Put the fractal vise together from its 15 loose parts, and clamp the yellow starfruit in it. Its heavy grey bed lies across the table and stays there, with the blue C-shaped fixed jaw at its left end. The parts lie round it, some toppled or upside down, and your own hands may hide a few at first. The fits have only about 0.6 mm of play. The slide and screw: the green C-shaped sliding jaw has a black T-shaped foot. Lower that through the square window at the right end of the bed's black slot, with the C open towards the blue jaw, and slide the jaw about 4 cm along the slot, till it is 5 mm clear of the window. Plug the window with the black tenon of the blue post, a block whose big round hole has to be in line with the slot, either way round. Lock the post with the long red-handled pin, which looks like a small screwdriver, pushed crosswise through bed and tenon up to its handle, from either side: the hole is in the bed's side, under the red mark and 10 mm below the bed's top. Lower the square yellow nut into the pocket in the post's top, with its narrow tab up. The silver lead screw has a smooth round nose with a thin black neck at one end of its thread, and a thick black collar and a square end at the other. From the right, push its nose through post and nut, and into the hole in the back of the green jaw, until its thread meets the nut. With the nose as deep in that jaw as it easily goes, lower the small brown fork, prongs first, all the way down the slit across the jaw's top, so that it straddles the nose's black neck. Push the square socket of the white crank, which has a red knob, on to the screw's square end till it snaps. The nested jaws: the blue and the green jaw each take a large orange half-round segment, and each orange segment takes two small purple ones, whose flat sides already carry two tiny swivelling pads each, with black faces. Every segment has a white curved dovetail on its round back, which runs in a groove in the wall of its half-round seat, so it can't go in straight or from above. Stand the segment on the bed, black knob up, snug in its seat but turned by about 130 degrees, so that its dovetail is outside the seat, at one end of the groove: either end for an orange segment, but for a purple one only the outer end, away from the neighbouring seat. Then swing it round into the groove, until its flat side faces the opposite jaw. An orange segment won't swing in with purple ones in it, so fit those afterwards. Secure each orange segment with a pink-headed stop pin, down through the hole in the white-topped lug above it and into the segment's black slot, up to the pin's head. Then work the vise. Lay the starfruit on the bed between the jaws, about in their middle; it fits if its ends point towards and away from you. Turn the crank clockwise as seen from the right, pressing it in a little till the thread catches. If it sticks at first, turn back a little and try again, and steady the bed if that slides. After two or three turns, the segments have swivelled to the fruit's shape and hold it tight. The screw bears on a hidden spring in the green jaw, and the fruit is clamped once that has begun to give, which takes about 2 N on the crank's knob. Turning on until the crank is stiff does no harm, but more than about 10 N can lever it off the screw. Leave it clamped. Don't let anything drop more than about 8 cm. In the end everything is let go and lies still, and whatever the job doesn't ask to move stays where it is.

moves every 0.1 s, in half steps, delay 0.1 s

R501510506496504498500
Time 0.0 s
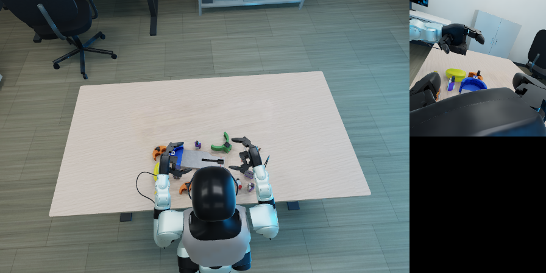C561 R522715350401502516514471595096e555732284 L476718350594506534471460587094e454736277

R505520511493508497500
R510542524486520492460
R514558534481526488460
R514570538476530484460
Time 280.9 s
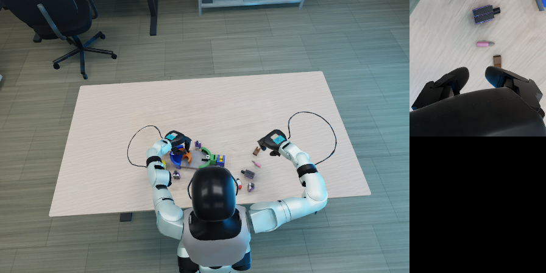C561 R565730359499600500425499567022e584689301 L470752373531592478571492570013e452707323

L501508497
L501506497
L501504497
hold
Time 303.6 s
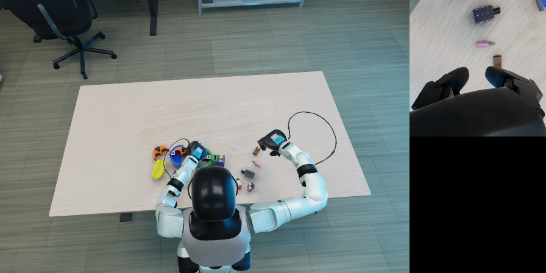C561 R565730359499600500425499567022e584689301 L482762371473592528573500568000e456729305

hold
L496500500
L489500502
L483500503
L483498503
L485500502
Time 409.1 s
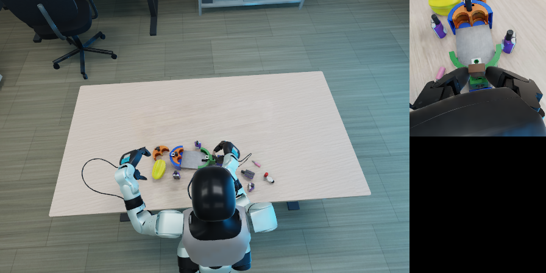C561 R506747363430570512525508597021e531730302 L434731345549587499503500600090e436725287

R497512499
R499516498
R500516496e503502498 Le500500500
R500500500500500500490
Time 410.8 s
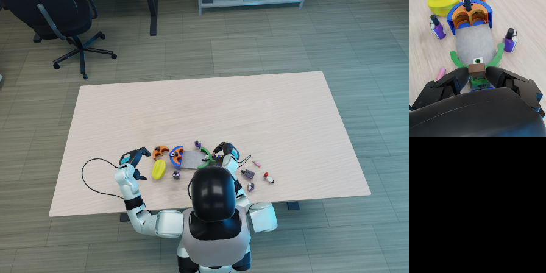C561 R506748362429569513527509596021e532730302 L434731345549587499503500600090e436725287

R499500503501494502490
R502500503501490502490
R503500505498490501490
R502500503499494503490
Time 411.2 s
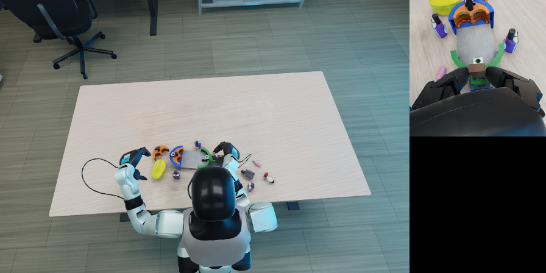C561 R506748362429569511523509597021e532730302 L434731345549587499503500600090e436725287

R501500502
R499498498501502502490
R496498498500506500490
R499496498500506500490
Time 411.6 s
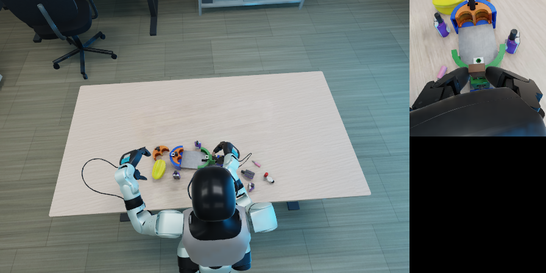C561 R506748362428569509522510597021e533730302 L434731345549587499503500600090e436725287

hold
hold
hold
hold
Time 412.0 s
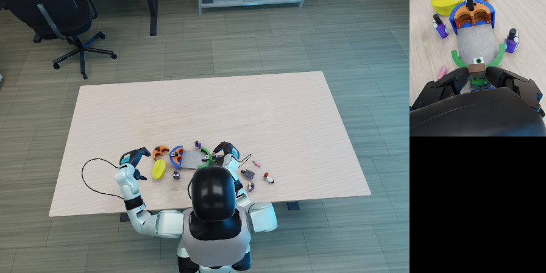C561 R506748362428569510524510597021e532730302 L434731345549587499503500600090e436725287

R500504500
R500510500
R500516500
R499520498
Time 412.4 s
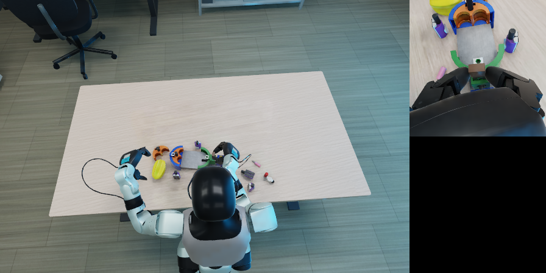C561 R506748362429569512524508597021e532730302 L434731345549587499503500600090e436725287

R498520497
R500518496
R500518496
R501518494
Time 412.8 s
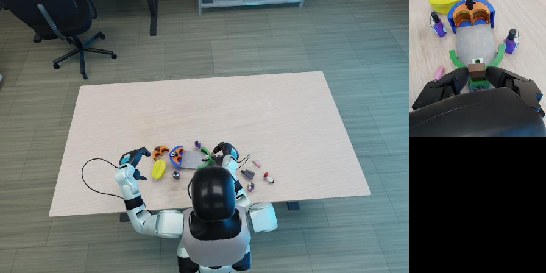C561 R505749363429569512523507597021e532730301 L434731345549587499503500600090e436725287

R500500500500500500490
R500500500
hold
hold
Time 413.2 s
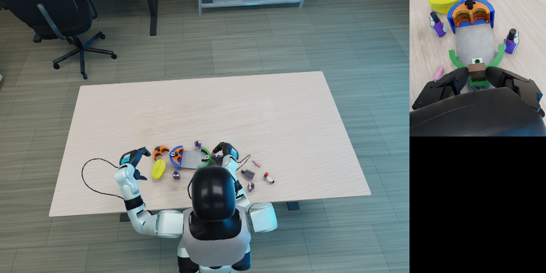C561 R505749363429569512523507597021e532730301 L434731345549587499503500600090e436725287

hold
R505504497497502499490
R507506493496504500490
R507506496496506500490
R507506496496506500490e502500499 Le500500500
R506506499497508499490
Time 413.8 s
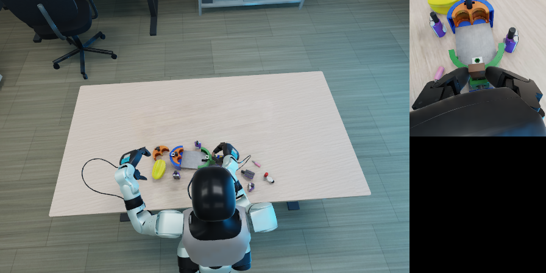C561 R506749362429569513525508597021e532730301 L434731345549587499503500600090e436725287

R506506499497506499490
R507506500
R506506499497498499490
R505508497498494501490
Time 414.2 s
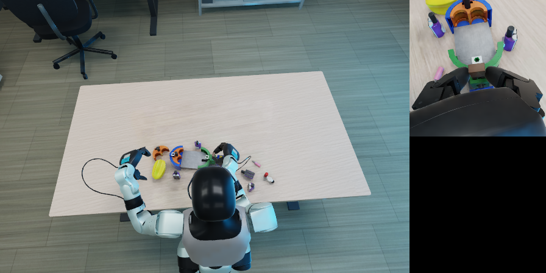C561 R506749362429569514527508596021e532730301 L434731345549587499503500600090e436725287

R502506496498492501490
R500506496498492501490
R497504495498494501490
R497504495
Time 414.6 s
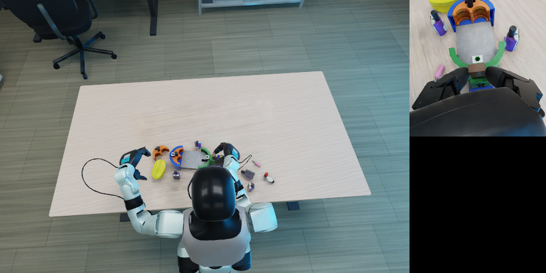C561 R506750362428569511523508597021e533731301 L434731345549587499503500600090e436725287

R498504497498502501490
R499502498498506501490
hold
hold
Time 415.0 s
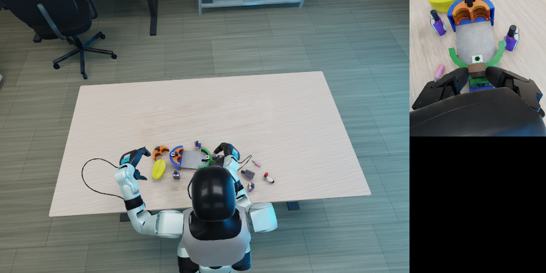C561 R506750362429569512524508597021e533731301 L434731345549587499503500600090e436725287

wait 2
R501504502
R501506502
R501508502
R500508500
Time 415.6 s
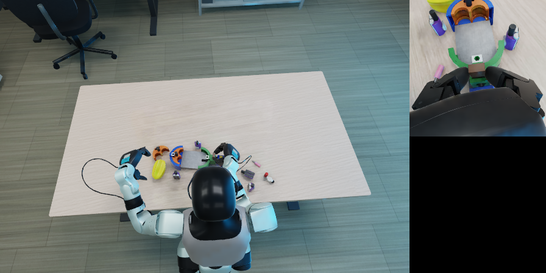C561 R506750362429569512525508596021e532731301 L434731345549587499503500600090e436725287

R498510501
R497510499
R497514499
R497516499
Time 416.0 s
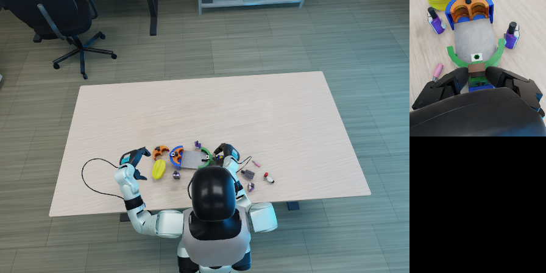C561 R506752362429570512525508596021e532731300 L434731345549587499503500600090e436725287

R497512499
R497512499
R497514499
R497510499
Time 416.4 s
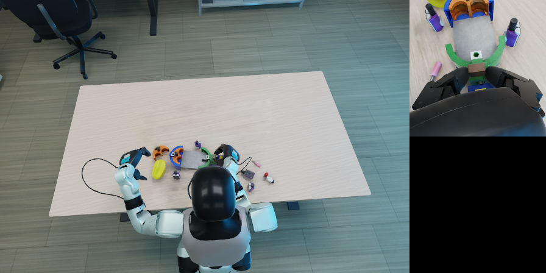C561 R507754362429570513525508596021e532731300 L434731345549587499503500600090e436725287

R497508499
R500500500500500500490
hold
hold
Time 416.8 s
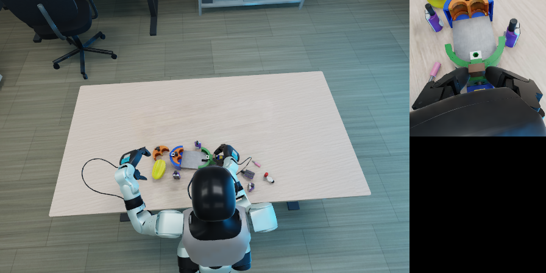C561 R506754363429569513525508597021e532731300 L434731345549587499503500600090e436725287

hold
R501500502500500500517
R501500502500500500517
R500500500500500500514
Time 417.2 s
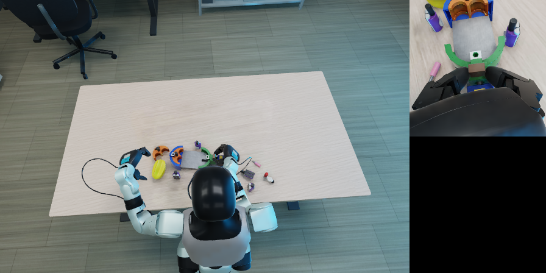C561 R507754363429569513525508596022e532731300 L434731345549587499503500600090e436725287

R498500501500500500509
R498498501501498502507
R498498501501498502505
R496498500501498502505
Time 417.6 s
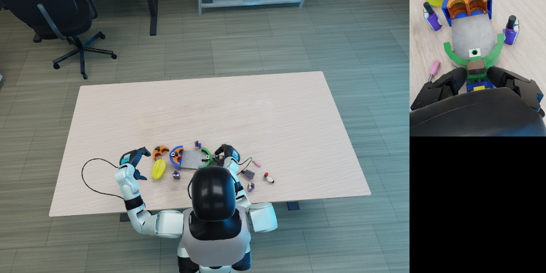C561 R507754363429569513526508596027e532731300 L434731345549587499503500600090e436725287

hold
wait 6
R506494499 L500506507501496497500
R511490498 L500512514501490494500
R524478497 L498526532504480491460
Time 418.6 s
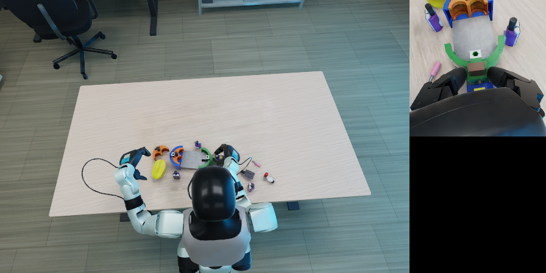C561 R507754363428568512525509596028e533731300 L434731345549587499502499600090e437725287

R535474495502500496500 L497536544506472487460
R546470495504490488500 L494542551505466485460
R553470495508482483500 L494544551505466485461
R558474495510474478500 L495544553505464485472
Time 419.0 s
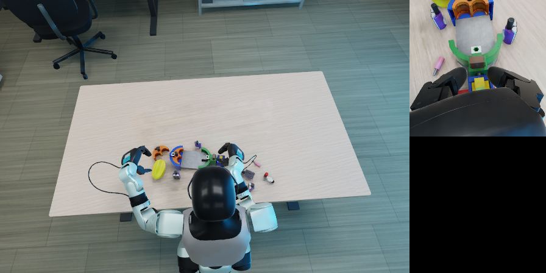C561 R513750362430570510522507597028e538731300 L433736352556582511486496599053e441728291

R553476495511470477500 L496546554505464485484
R556476496512468474500 L494546555505464485493
R558476495512466474500 L494548555505464485500
R558476495510466475500 L496548554505466485500
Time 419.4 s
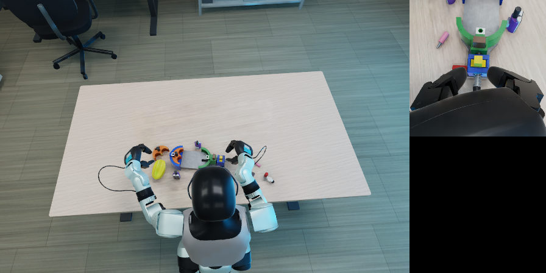C561 R523746361440580503503499600028e550730301 L432744362559576527464495593032e446729296

R556476496510466478500 L497544551505466485500
R562476497511468477500 L497544551505466485500
R564474498511468477500 L499544552505466485500
R564472498511468477500 L502536541504474488500
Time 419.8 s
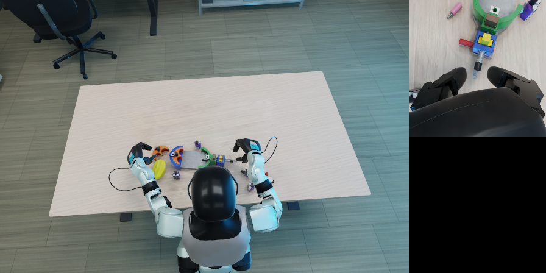C561 R533743360454588496481495598028e561727301 L431752371559569543444497583032e451729302

R563472499512470478500 L505528530502484492500
R566474497512470478500 L507512519502494496500
R567472498514468477500 L511502514
R569470502514470477500 L511494510
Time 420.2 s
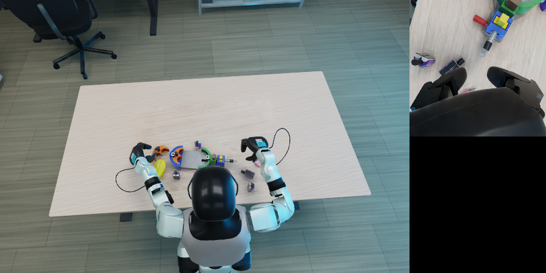C561 R543739359468595493459494591028e570721300 L430757374556566549435499576032e452727306

R567470501512470478500 L511492510
R567470501512472478500 L511492510
R561470500512474481500 L511492510
R549472503512480485500 L510492508
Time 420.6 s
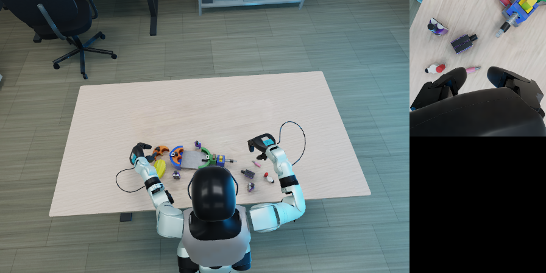C561 R553736358484599493441496580028e576714299 L430757374556566550435499576032e452727307

R541474505511484491500 L508496505
R536474506511488491500 L504498502
R536474506509492492500
R532474506509494495500
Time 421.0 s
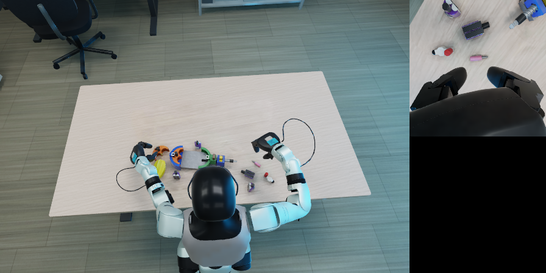C561 R558735358493600495431499572028e579709300 L431756375557566550435498576032e453727307

R530474507510496496500
R528476506510496496500
R528476506509496495500
R529476508509498495500
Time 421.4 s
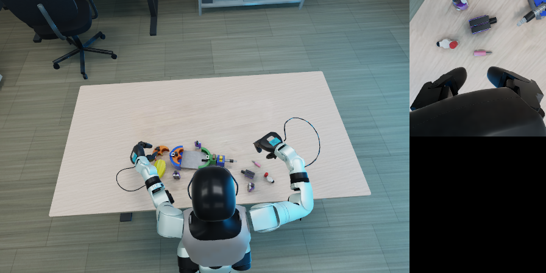C561 R561734358497600496426500567028e580707300 L431756375557566550436498576032e453727307

R523478507508500497500
R519482507506504499500
R516482507506504499500
R517482508506506499500
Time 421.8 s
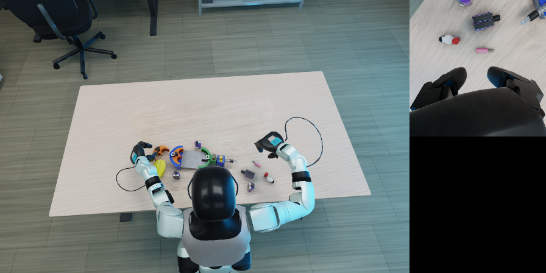C561 R562733358498600497424501565028e581706300 L431756375557566550436498576032e453727307

R517482508504506500500
R517482508504506500500
R510486505506504501500
R505490504
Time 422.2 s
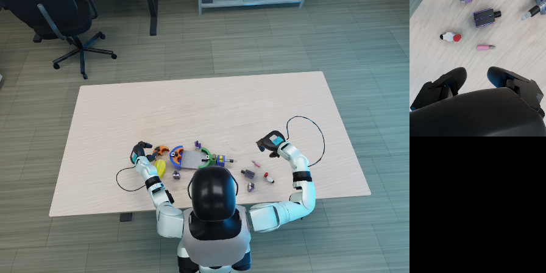C561 R564732358499600499425500566028e581705300 L431756375557566550436498576032e453727307

R501494502
hold
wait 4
L505504504500502500500
L507508507499506498500
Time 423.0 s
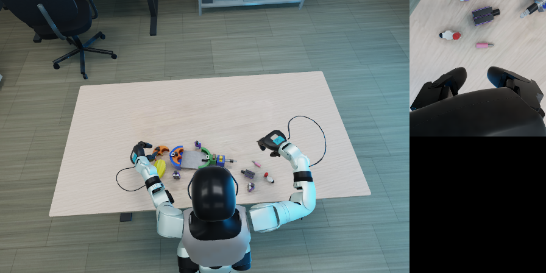C561 R564731359499600500425499566028e581705300 L431756375557566550436498576032e452727307

L512514512499508498500
L511516510499506498500
L508514509499504498500
L503510505
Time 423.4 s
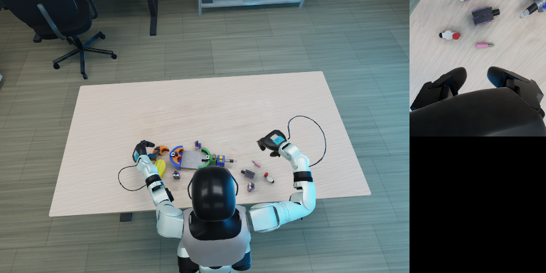C561 R564731359499600500425499566028e581705300 L433758377560565547439499579032e452725309

L503510505
L505512504
L506510506
L503508505
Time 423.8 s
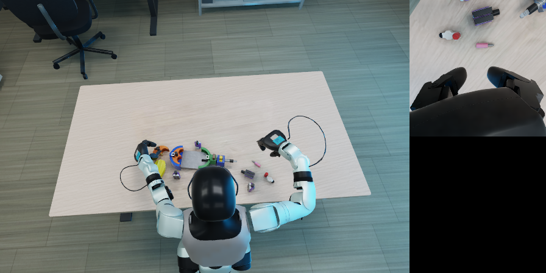C561 R564731359499600500425499566028e581705300 L435760378560565547439499579032e452724310

L502506503
L500504500500502500470
L497500499500500500470
L497498499500500500480
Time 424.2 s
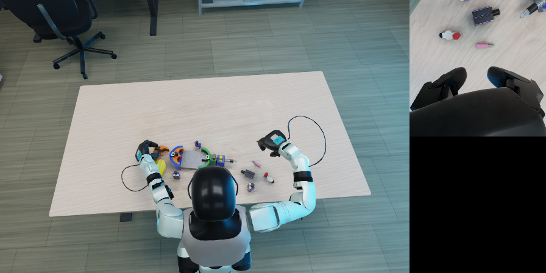C561 R564731359499600500425499566028e581705300 L435761379561565546440499580017e452724311

L497500499500500500491
L497500499500500500491
L497500499500500500491
hold
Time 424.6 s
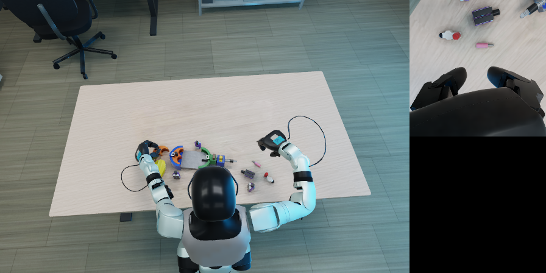C561 R564731359499600500425499566028e581705300 L435761379561565546440499580013e452724311

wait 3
L500492500
L500482500
L498452497500498504491
L497430492500498507491
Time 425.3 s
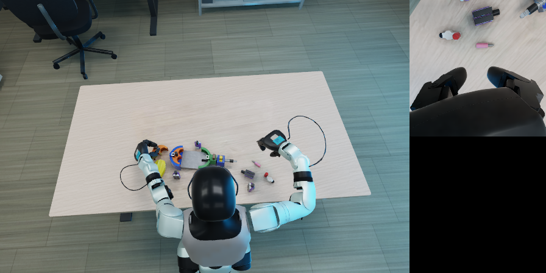C561 R564731359499600500425499566028e581705300 L435758379561564547439499580013e452724310

L488404481505494516491
L481388474508490524491
L498398454511490529491
L511412442513490532491
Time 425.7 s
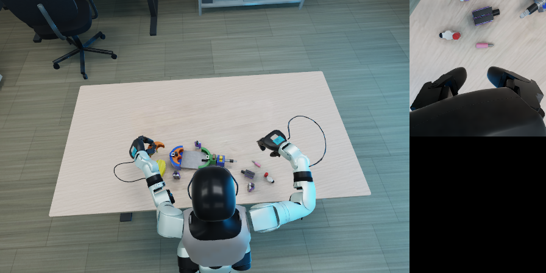C561 R564731359499600500425499566028e581705300 L433743376554568550438492578013e454728307

L532442433512496523491
L544458435511500517491
L544476445506502510491
L546486446504502507491
